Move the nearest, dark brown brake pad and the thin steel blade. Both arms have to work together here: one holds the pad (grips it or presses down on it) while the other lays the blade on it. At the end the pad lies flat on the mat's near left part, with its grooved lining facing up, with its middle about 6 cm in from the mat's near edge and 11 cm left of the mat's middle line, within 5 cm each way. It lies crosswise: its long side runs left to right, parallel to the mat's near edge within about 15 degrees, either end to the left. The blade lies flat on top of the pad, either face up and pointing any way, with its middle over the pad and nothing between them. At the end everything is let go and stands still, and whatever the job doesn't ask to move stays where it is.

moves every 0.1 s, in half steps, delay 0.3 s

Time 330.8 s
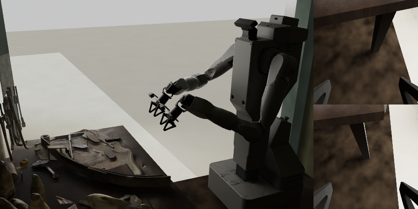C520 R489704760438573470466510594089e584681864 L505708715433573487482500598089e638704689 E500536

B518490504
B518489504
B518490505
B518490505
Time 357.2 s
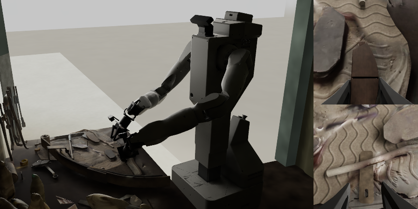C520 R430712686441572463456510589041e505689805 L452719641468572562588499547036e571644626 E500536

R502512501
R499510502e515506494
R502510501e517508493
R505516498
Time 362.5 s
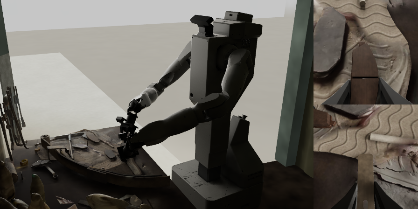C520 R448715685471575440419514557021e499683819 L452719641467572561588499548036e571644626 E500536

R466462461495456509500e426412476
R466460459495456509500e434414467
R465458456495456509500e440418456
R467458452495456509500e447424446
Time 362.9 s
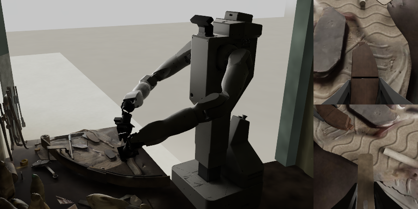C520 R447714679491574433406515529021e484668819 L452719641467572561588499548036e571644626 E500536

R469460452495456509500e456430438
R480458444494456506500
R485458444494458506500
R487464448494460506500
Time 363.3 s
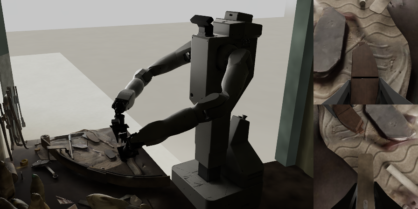C520 R443714675510574434401515501021e475656811 L452719641467572561588499548036e571644626 E500536

R493470451494460506500
R496472448494460506500
R502476442496470507500
R508476439494482506500
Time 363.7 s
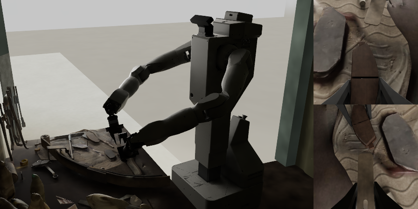C520 R443712668530573438405515473021e472649798 L452719641467572561588499548036e571644626 E500536

R514480444495488504500
R512484465496490503500
R506488472498492504500
R508482473498492504500
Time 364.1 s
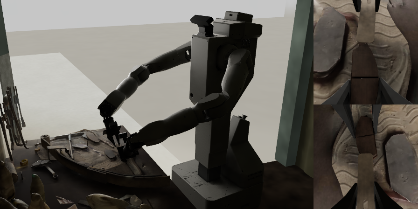C520 R444711659537572442410514459021e472646785 L452719641467572561588499548036e571644626 E500536

R503484474497494505500
R504482475495492504500e507500479
R510482473495492504500
R510484473496494503500
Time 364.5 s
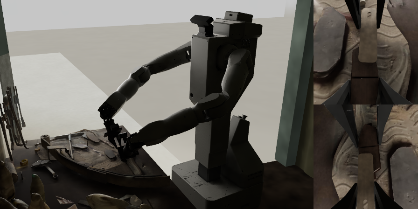C520 R445712656539573444411515457021e473646780 L452719641467572561588499548036e571644626 E500536

R511486476496494503500
R506486481496494503500
R503484486496496503500
R500484491
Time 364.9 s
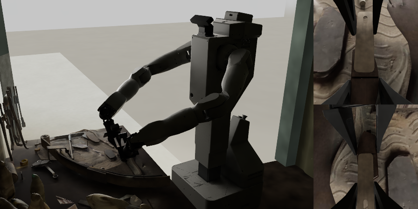C520 R446712653540573444412514455021e475646776 L452719641467572561588499548036e571644626 E500536

R499486493
R499484493
R499484493
R501488494
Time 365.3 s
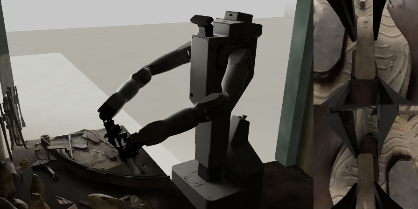C520 R446712652541573444412514454021e475646774 L452719641467572561588499548036e571644626 E500536

R502492496
R501494498
R501494498
R498496499
hold
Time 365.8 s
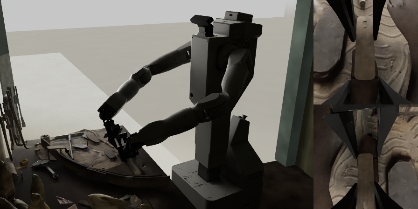C520 R447711652541572444413513453021e475646774 L452719641467572561588499548036e571644626 E500536

R502500496
R503504490
R506504489
R507506488
R506508489
R502508492
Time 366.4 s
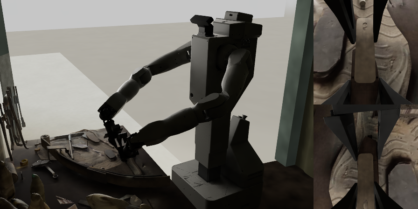C520 R447711651541572444413513453021e476646773 L452719641467572561588499548036e571644626 E500536

R503508495
R502508496
R500512500
R500514500
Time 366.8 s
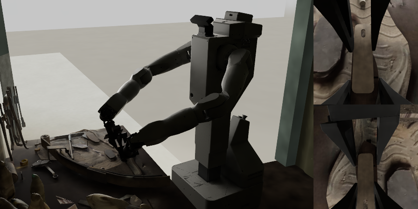C520 R448711648541572444413512452021e477646771 L452719641467572561588499548036e571644626 E500536

R500514500
R503514499
R503514499
R502514501
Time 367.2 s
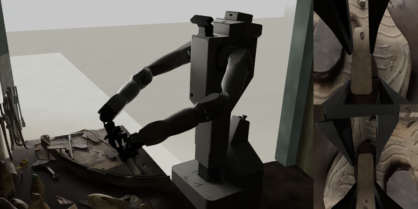C520 R447713648540572444413512453021e477647770 L452719641467572561588499548036e571644626 E500536

R502514501
R502514501
R502508501
R500500500
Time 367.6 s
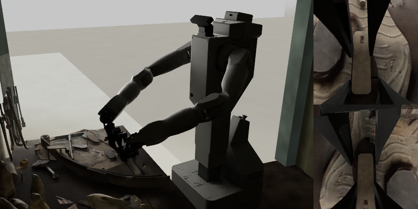C520 R447715648540572444413512453021e478647769 L452719641467572561588499548036e571644626 E500536

hold
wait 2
R500502500500500500514
R500502500500500500513
R500500500500500500509
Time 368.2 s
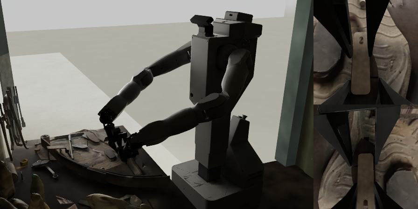C520 R447715648541572443413512452021e478648769 L452719641467572561588499548036e571644626 E500536

hold
hold
hold
hold
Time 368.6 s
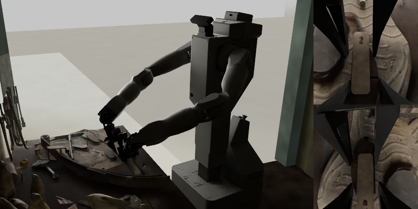C520 R447715648540572444413512453033e478647769 L452719641467572562588499548036e571644626 E500536

hold
R498480504
R495464509
R493446526
R484436546
R471434562 L500498500500500500515
R468440567 L500498500500500500515
R473448572 L500498500500500500514
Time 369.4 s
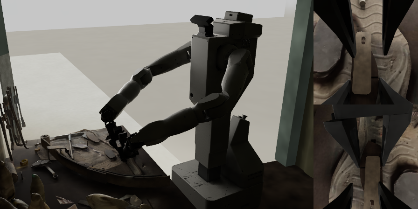C520 R450710651542572445414513451033e475646775 L452719641467572562588499548036e571644626 E500536

R485466544
R492482519
R497492501
R506492494 L501480494
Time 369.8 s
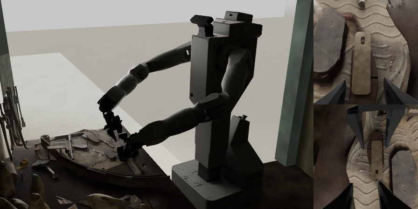C520 R445702662541572444413512452033e470643787 L452719641468572562588499547049e571644626 E500536

R505492496 L503462490
R504492497 L515444476
R501492498 L525438461
R500494500 L522450460
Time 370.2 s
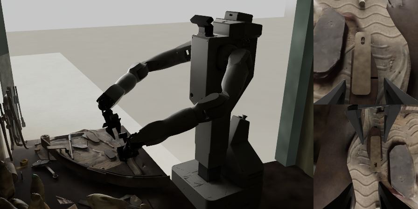C520 R443701664540572444413512453033e469642790 L452718642468572562588499547049e571643625 E500536

R497496501 L523464462
L521470473
L522472480
L518472480
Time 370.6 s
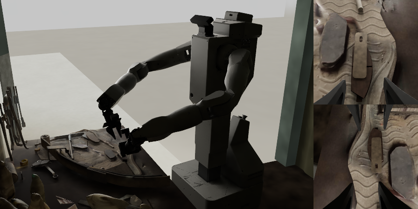C520 R444700663541572444413512453033e469642789 L456710636467572561588500548049e576639621 E500536

L513474484e517498493
L512476482e515498494
L513484484
L517492489
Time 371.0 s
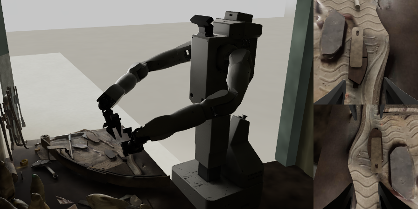C520 R444700663541572444413512453033e469642789 L459706634468572562588499547049e579638619 E500536

L516490488
L513486489
L509488491
L506490494
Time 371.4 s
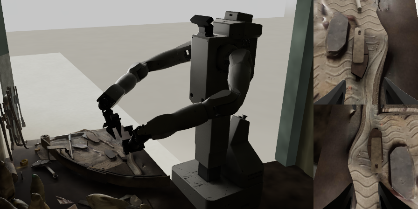C520 R444700663541572444413512453033e469642789 L461704631467572562588500547049e582637618 E500536

L504494497
L502492496
L502492496
L501492498
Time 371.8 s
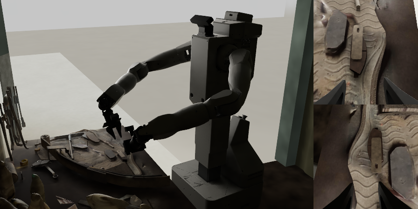C520 R444700663541572444413512453033e469642789 L462704631467572562588499547049e583637617 E500536

L501494498
L502496496
L501496498
hold
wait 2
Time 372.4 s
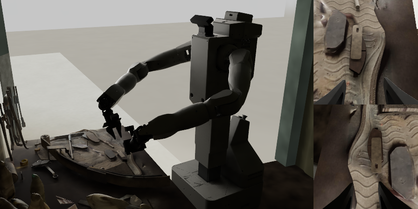C520 R444700663541572444413512453033e469642789 L462703630468572562588499547049e583637617 E500536

hold
hold
hold
hold
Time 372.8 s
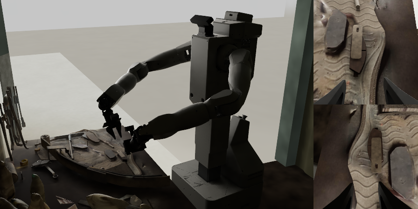C520 R444700663541572444413512453033e469642789 L462703630468572562588499547049e583637617 E500536

hold
hold
hold
hold
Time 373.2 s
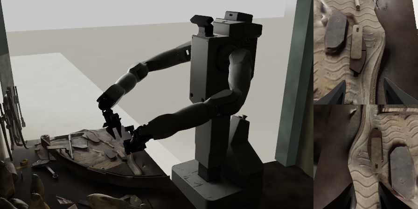C520 R444700663541572444413512453033e469642789 L462703630468572562588499547049e583637617 E500536

hold
hold
hold
hold
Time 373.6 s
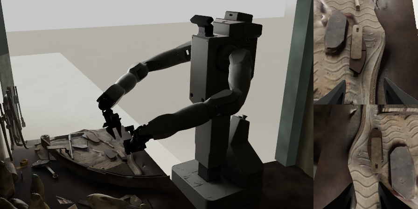C520 R444700663541572444413512453033e469642789 L462703630468572562588499547049e583637617 E500536

done
